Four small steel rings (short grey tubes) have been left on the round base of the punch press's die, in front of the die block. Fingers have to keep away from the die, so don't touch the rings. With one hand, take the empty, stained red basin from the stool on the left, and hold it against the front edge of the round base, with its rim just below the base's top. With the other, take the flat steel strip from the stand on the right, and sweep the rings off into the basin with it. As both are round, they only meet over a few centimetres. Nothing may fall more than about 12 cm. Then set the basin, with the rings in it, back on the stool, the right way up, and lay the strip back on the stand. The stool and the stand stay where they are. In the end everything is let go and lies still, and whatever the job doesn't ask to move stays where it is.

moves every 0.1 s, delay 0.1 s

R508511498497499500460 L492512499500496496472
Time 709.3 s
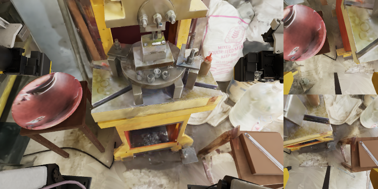C556 R573590326502589546600502491094 L414587336504587550600501492094

R516523496494498500460 L485524497500491492472
R523531494492497500479 L481532495501488488487
R523533496492495500500 L484531493502488486500
R522532496493494500500 L486529493504489485500
R522532497494493500500 L487529494505489484500
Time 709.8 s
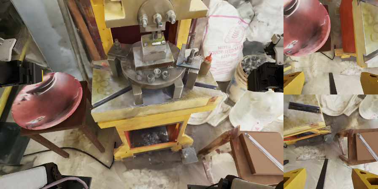C556 R582602323502594535600501491052 L404600335503587550599491509066

R522532496494493501500 L487530494506489484500
R522532496494492501500 L488530495506488484500
R522532496494492502500 L489529495506488484500
R522532496495492502500 L489529496507489484500
R522533496495492502500 L488529496507489484500
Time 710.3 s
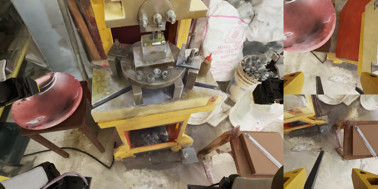C556 R592616320500597525600502496052 L394616332507583555593475527066

R521533495496491502500 L488529495508489484500
R521533495496491502500 L489529496508489484500
R522533495496491502500 L489529496508488484500
R522533495496491502500 L489529497508488483500
R522534494496491502500 L488531496508488483500
